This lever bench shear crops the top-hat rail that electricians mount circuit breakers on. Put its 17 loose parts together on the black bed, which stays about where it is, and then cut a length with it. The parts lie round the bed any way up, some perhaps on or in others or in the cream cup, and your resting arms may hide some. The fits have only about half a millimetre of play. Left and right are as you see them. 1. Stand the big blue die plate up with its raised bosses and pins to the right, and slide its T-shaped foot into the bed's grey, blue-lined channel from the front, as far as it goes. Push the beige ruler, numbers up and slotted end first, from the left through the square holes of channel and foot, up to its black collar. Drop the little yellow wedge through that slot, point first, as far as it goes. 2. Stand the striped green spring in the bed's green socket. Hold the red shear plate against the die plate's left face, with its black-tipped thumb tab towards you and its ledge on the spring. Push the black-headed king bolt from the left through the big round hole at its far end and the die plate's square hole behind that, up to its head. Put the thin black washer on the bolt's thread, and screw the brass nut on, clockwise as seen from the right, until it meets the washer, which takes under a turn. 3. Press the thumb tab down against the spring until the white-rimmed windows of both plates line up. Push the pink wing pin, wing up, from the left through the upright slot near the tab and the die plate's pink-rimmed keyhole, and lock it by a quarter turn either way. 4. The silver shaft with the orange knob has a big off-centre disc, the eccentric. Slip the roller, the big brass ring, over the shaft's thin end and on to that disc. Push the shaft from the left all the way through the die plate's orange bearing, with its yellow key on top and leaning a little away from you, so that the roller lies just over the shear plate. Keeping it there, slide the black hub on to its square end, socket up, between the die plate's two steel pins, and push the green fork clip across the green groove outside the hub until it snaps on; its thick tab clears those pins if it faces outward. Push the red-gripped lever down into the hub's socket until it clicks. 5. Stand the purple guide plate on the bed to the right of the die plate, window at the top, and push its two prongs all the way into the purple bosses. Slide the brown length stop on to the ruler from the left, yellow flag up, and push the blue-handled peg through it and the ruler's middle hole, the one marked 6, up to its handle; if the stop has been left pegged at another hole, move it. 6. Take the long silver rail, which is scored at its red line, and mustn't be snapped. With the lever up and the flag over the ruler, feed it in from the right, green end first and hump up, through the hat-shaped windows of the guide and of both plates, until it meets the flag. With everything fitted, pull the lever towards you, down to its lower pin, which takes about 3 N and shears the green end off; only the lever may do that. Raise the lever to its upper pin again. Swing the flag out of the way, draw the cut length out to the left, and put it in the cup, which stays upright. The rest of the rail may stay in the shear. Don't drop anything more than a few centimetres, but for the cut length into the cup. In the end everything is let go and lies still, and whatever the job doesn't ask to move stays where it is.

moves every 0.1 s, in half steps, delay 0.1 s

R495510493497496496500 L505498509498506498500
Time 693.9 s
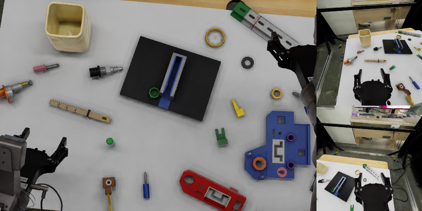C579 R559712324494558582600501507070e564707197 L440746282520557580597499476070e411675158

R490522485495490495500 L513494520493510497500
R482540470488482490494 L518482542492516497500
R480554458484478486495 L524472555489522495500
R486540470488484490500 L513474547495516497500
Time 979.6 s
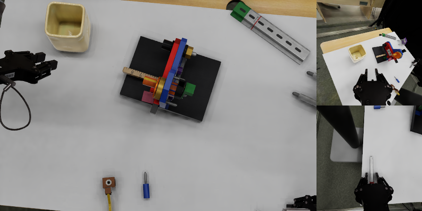C579 R567770242456590506506496600018e622643202 L444731317559570540577466446028e365649228

R500500500500500500483
R500500500500500500492
R500500500500500500492
R500500500500500500492
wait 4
R500490500 L502498500502508502500
R500480500 L504496499505516503500
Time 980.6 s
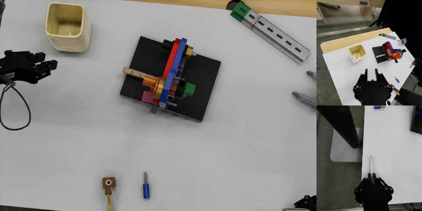C579 R567769242456590506506497600009e623642201 L444731316560570539576467444028e365650229

R508464503502498498492 L519488503509526505500
R513450506503496495492 L533482507513534506500
R522440515511490490492 L546474510513532506500
R529436522516484486492 L550470511511528505500
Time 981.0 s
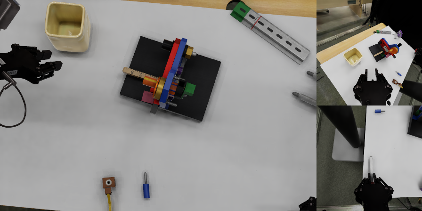C579 R569761242459591506501494600009e622636196 L449728317564571531563475426028e366652231

R527446522514486488492 L546474510508524501500
R513446533515486490492 L548474509508522503500
R502442542516484488492 L554472508509524505500
R496444545516486488492 L558470508508524503500
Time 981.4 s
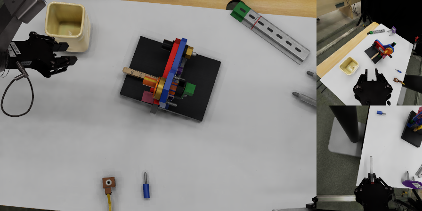C579 R573750247467594512489484598009e621630190 L458723318566571523549482415028e369657237

R489450548515486490492 L556472510507522503500
R481452553517486490492 L558474508507524503500
R476450558519484489491 L562470509508526503500
R468454557517484492492 L560474510508524503500
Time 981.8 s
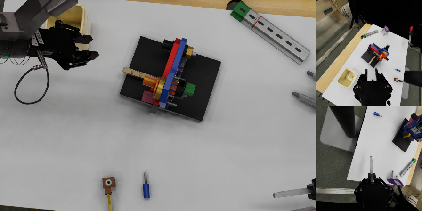C579 R570740257474595519477475594009e621630189 L469718320567572515534488407028e374661246

R464458560517486492492 L560476510508524503500e535520546
R462460560517486492492 L559480506508526503500e537518545
R475474536510490497492 L539484505506514501500
R473476536510490497492 L535490505506514501500
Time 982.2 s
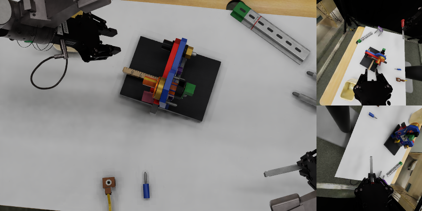C579 R564734267476594526468467589009e622633193 L479714321568573509520494402028e381664254

R468472547513490492492 L541494504507522503500
R456466559519486491492 L553490503507526503500
R471478536512490496492 L533492503505514503500
R469480535510492497492 L529500502507514503500
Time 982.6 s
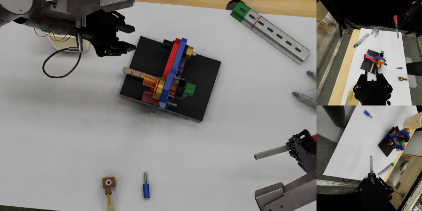C579 R558729275479592533459461583009e623638199 L487713322567575503506499400028e386664261

R462476546515490494492 L531508502509520505500
R450470558519486493492 L538508499507524503500
R468482533510492497492 L524502501504516501500
R467482535512492496492 L518510501502508502500
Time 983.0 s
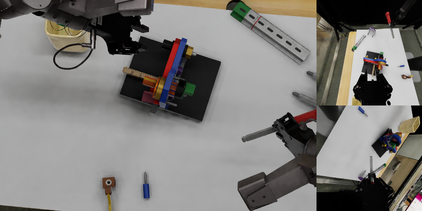C579 R551725284481590540452456576009e622644207 L492714322565576498493503400028e390663265

R460480546515490492492 L520520499502506502500
R449476554519488493492 L525526494502508502500
R467484535512494496492e490534530 L518516495
R468488531512494496492e486536532 L508506497
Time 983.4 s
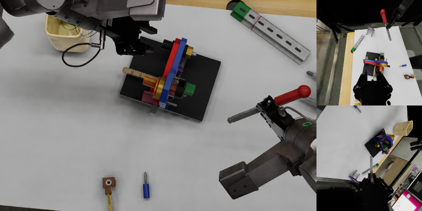C579 R544721292483586548445451568009e620650216 L495718322564577497489505401028e393664267

R455490541517490493492
R446486546519488491492
R444488546521488491492
R442488549523488493492
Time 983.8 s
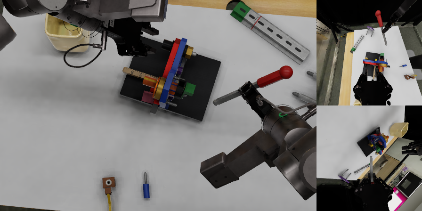C579 R535719302484579559438445556009e616657225 L495718322564577497489505401028e393664267

R449492538517490493492
R449494538521490491492
R444494544527490490492
R454502529517492493492
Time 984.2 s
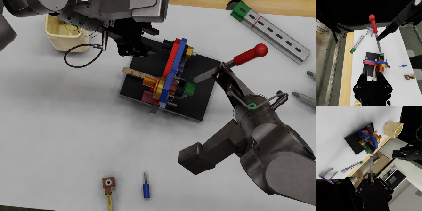C579 R524717311484568571430441541009e610663234 L496718322564577497489505401028e393664267

R453504527519492493492
R452502533527490490492
R462508518517492493492
R467510511515494494492
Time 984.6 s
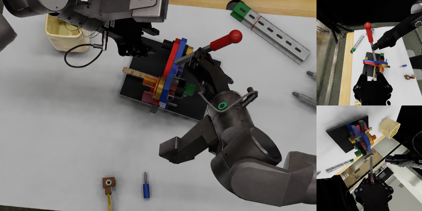C579 R516717316483558580425440528009e604668241 L496718322564577497489505401028e393664267

R466508515519494493492
R467514511515494494492
R479510507512496496492
R482508505510498497492 Le499490504
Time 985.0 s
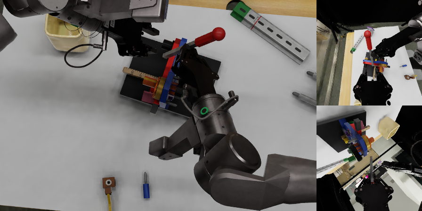C579 R510718319482548586422440517009e599672244 L496718322564577497489505401028e393664268

R484508504510498497492 Le499490504
R484510502510498497492
R486510502510498497492
R486510502508498497492
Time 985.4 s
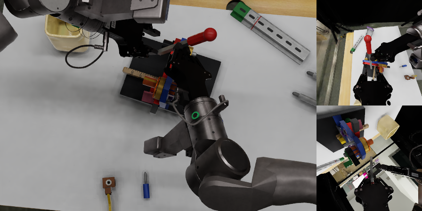C579 R507719320482542589420441512009e596674245 L496718322564577496488505401028e393663268

R488508502508498497492
R488506502508498499492
R494504501
hold
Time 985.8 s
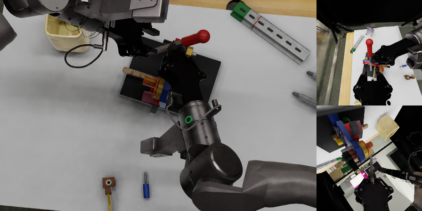C579 R505720320481538591419441508009e594676245 L496718322564577496488505401028e393663268

hold
hold
L508512501496500501500
L514522500494500499500
L514516498
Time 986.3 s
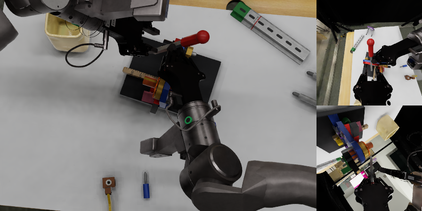C579 R505720320481538591419441508009e594676245 L497720322564577495489503401028e394664268

L512516496
L514518496
L514520496
L510512497
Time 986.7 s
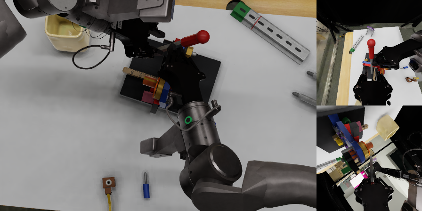C579 R505720320481538591419441508009e594676245 L499723322564577495489502401028e396665269

L508510497
L510512497
L510514497
L512514496
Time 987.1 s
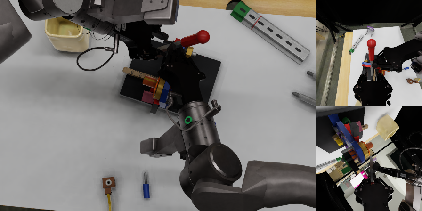C579 R505720320481538591419441508009e594676245 L500724322564577495489502401028e398666269

L510512497
L506506497498502500472
L502504498498502500472
L502502500500500500483
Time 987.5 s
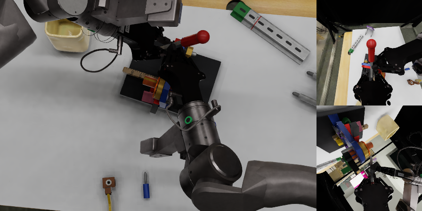C579 R505720320481538591419441508009e594676245 L501726322564576494488502401008e399667270

L502500500500500500493
L502500500500500500493
L502500498500500500493
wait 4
R500502500500500500514
R500500500500500500511
R498500500500500500509
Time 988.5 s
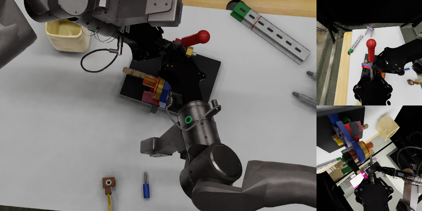C579 R505720321481538591419441508018e594676245 L502726321564577494488502401008e399667270

hold
hold
hold
R505494481
R509486464
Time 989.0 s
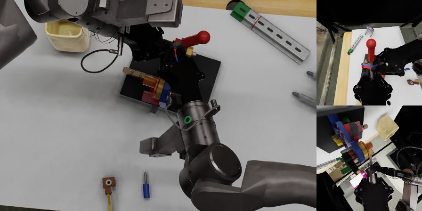C579 R505719320482537591419441508019e595676245 L502726321564577494488502401008e399667270

R509486452
R509486452
R506494471495504507500
R505502489492508513500
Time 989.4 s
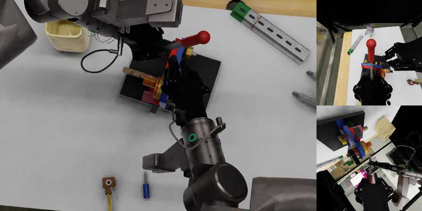C579 R506716312482538591421440509019e597676243 L502726321564577494488502401008e399667270

R508504497489514520500 L500500500493496497493
R508502497486518526500 L500500500489490492493
R510502497484520529500e499520478 L500498502482482486493
R512502496484520531500e502520473 L498498502477478483493
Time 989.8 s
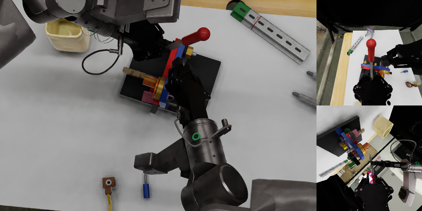C579 R509717312486544589434429525019e597678240 L502725321569572492495494400008e398669268

R518508495482520531500 L497496505475478483493
R524508497482520529500 L496496503475478483493
R528506498484520529500 L496492503477476483493
R530506496486520528500 L496492503475476483493
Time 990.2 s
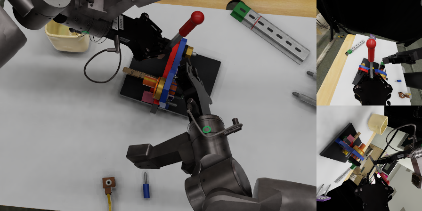C579 R512719311488552584456421543019e598680235 L503723321579561492509476403008e397673265

R534510495484520527500e511520450 L498490500475478481493
R536510495484520529500e510522444 L498490502475478481493
R537512493484522529500 L496494503475476483493
R539514492482522529500 L496492503475476483492
